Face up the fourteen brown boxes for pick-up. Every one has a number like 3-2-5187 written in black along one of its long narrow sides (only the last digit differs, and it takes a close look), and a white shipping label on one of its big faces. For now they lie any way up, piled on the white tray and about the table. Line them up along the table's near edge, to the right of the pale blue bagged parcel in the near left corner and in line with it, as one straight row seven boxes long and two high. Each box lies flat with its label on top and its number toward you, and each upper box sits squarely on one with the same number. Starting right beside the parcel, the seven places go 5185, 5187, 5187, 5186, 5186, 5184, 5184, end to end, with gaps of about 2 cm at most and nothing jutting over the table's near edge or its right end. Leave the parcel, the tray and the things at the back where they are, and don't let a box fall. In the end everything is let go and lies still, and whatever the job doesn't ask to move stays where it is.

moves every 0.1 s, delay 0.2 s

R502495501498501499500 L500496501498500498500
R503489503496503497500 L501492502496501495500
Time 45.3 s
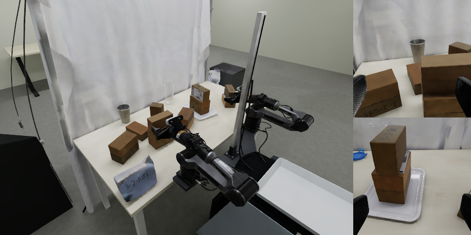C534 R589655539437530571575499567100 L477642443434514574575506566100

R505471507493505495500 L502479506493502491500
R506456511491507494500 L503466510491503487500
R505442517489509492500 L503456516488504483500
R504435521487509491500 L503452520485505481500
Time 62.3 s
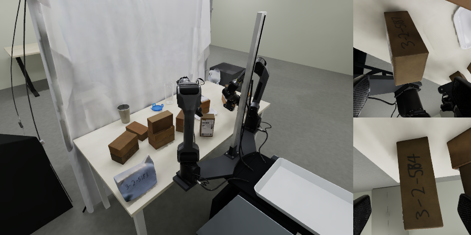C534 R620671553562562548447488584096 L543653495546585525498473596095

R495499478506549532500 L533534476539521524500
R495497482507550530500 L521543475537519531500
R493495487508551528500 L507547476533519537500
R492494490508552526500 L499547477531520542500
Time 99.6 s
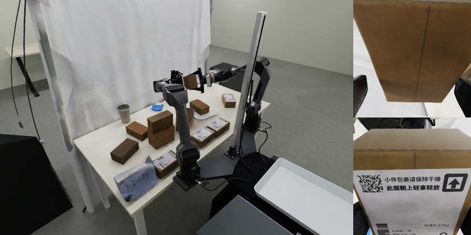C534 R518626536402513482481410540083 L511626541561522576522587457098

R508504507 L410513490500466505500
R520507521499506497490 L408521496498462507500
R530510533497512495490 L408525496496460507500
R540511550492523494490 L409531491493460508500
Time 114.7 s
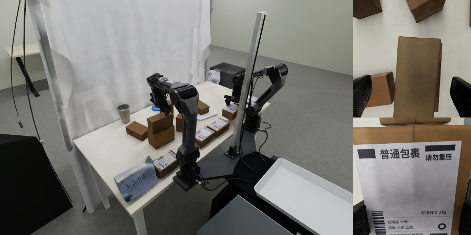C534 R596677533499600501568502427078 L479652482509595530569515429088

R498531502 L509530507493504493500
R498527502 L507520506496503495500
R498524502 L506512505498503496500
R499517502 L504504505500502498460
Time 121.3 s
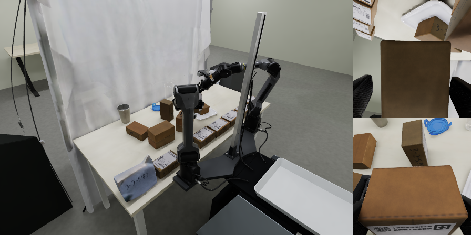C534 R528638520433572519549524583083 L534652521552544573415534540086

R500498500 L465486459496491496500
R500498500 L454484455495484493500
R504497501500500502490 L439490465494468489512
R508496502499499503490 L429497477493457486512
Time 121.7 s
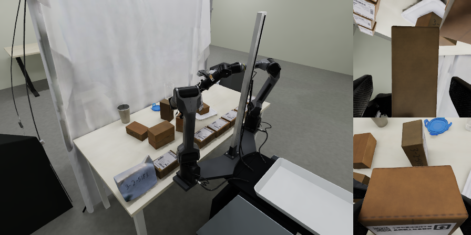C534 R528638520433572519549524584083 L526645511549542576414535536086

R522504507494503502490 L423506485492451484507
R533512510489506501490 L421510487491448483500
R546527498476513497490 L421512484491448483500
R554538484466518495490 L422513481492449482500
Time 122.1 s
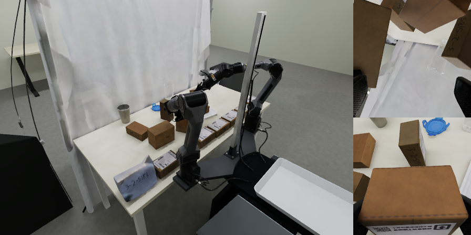C534 R533638522432571518550526583083 L502641504518541589412548496098

R551541468457523493490 L426517476491449480500
R546541458453525492490 L430520473490450478500
R538535451452527490490 L439522471489450476500
R533531448452529488490 L447525470488450474500
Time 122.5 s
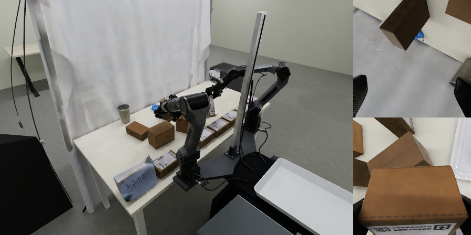C534 R549649517439579505566547559083 L475645498477549584439560448098

R526528448454531483490 L464529471486452470500
R522527449455532479490 L479529472485454467500
R512522454459534477490 L499529478483458464500
R503520459462536475490 L515529483482461462500
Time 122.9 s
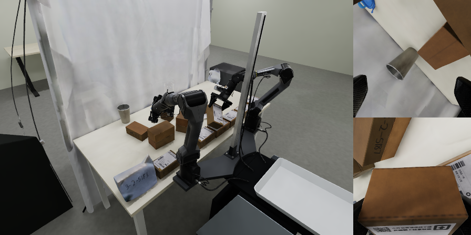C534 R558657502448584483584553508083 L457652487454567557493562422098

R486516465466540476490 L535527490480466459500
R471513470470543477490 L548525495478469457500
R461509476476540482490 L551526498477477462500
R459508480480536487490 L548527499477483467500
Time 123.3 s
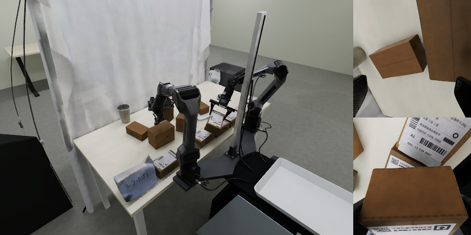C534 R557664491461587469587524458083 L463661481469592526549538422098

R476511487488522492490 L529524496483492480500
R492514493494511495490 L511519494488497490500
R500511496496504497490 L502512494493499497500
R503508496497502497490 L500507495495500499500
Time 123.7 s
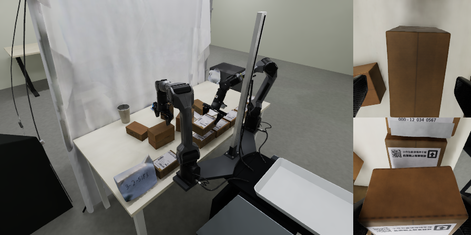C534 R546667488461586469570506428083 L478669481497600504569505428098

R503505496497501497490 L500505494496500499500
R503504496497501497490 L500504494496500499500
R503504496497501497490 L500505493496500499500
R503504496497501497490 L500505493496499499500
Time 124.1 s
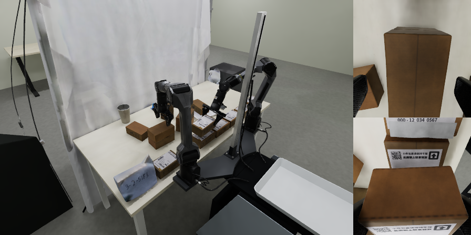C534 R545669488461586469569505428083 L478670481498600503569503428098

R503503496498501497490 L500504494497499499500
R503502497 L500503496
R503501498 L500502497
R502501499 L500501498
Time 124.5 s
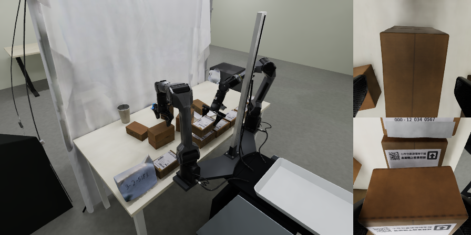C534 R545669487461586468568503427083 L478670480499600501569501428098

hold
hold
hold
hold
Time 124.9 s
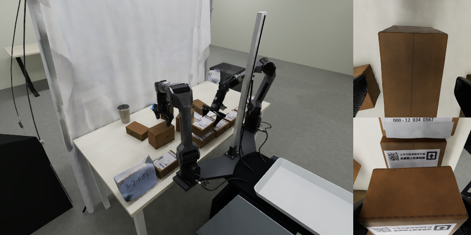C534 R545670487462586468568503426083 L478671480499600500569501428098

hold
hold
R502506503499500500490 L500507499
R503511505498501499490 L500514499
R502519504 L499524500
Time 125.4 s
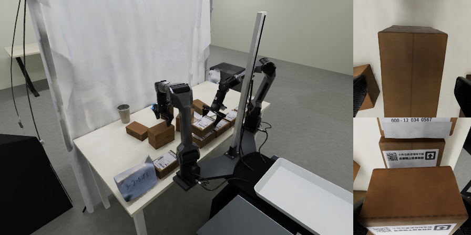C534 R546670487462587467568502426083 L478671479499600500569500428098

R499522503 L498531502
R497518503 L497531503
R495513503501501503490 L497527503
R495506504501502503518 L497519503
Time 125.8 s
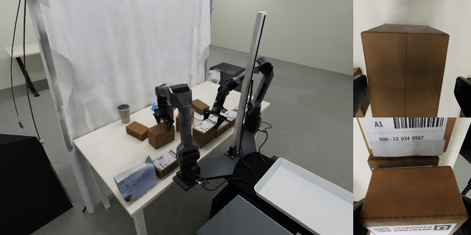C534 R548676487465587465568498427083 L479679477500600497569498428098

R495502503501501502518 L497513503
R497500503501501501512 L498506503501500501470
R498501503 L498502503501500501470
R500494504 L498501503501500500483
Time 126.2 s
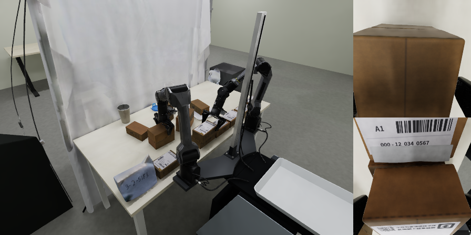C534 R547678487463586465567499426099 L479685477500600498570499428092

R503488505501499501500 L499501502501500500491
R507475510 L499493502501500500491
R510464514501500502500 L499485501501501500491
R514460520503500502500 L498468504503500501490
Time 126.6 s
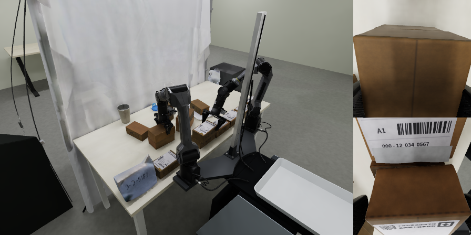C534 R548677488463587466567499426099 L478685478499600499570499428078

R518462525506500502500 L497452509506499502490
R517469541516498505500 L506438518514487496490
R515474555525497507500 L517433522519476490490
R510479570536495511500 L534445519518464480490
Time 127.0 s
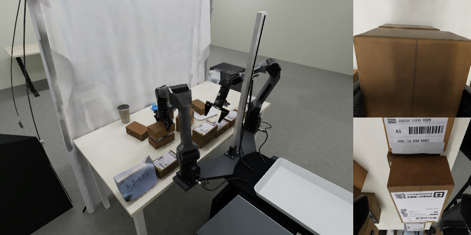C534 R552665495461587469567504426099 L479677478500600500571500429078

R506481578543493514500 L547457515515459472490
R501478579548489514500 L552466513511457467490
R499474576551486513500 L553470512508457464490
R497468568553482511500 L549470514505457462490
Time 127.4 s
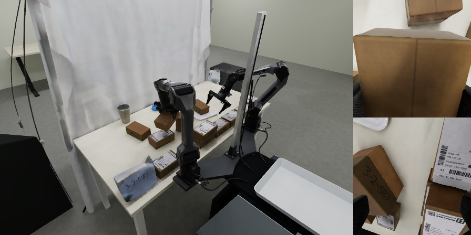C534 R556659516452588499569537438099 L491662485516597520592493461078

R496463561554480510500 L546468515504458461490
R494458547554477508500 L541465516502458461490
R492455537554475506500 L539463516500459460490
R491454524554474503500 L535461514497461458490
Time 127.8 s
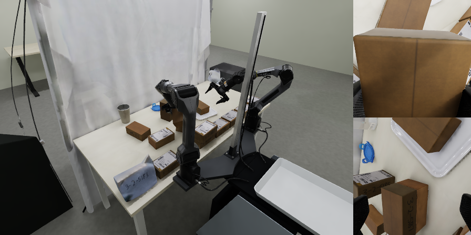C534 R555650537439571534570569482099 L511654488541585534589455506078

R491453515555473502500 L532459513496463457490
R491454503555473500500 L527458512494465455490
R491455495555473499500 L523457511493466454490
R492458485555474499500 L517460509493470457490
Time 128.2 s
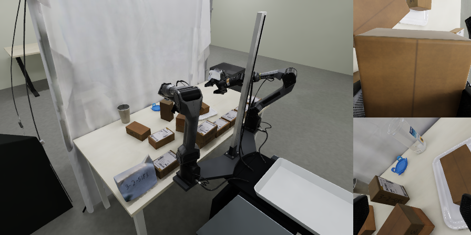C534 R553639545424545548564564541099 L525642493556565551549424544078

R492460478555475499500 L513463508494473461490
R493465468555474498500 L508470506496481471490
R495470460555474498500 L504476505498487480490
R497478450554472498500 L502483504501493489490
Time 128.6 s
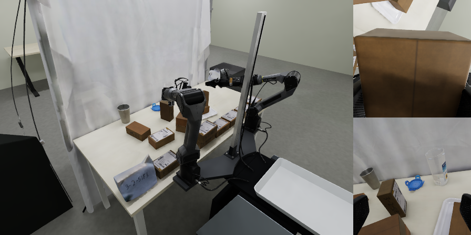C534 R551629541411520542546525585099 L530630497561545565494420560078

R498484444553471498500 L501487503502496495490
R502491438551470499500 L501489502503498498490
R505496433550469500500 L501490502503498499490
R510501429547468502500 L501490501503499499490
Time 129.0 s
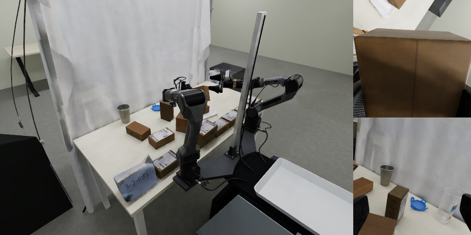C534 R550624527402505519516471594099 L530627499560540569479424562078

R513504427545467504500 L501490501503499499490
R507501440532473506500 L501492501503499499490
R501496455519479507500 L501494501
R497495472508488505500 L502498501501501501490
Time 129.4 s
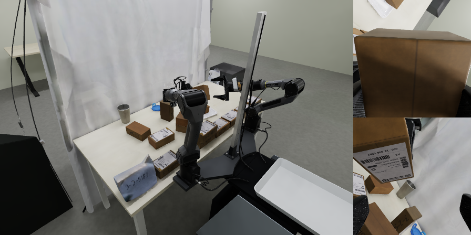C534 R552624506401502484488427568099 L530626499560538570478423560078

R495495483502493504500 L503502501500503501490
R496496494500498502500 L502502501
R497497500 L501502501
R498498502
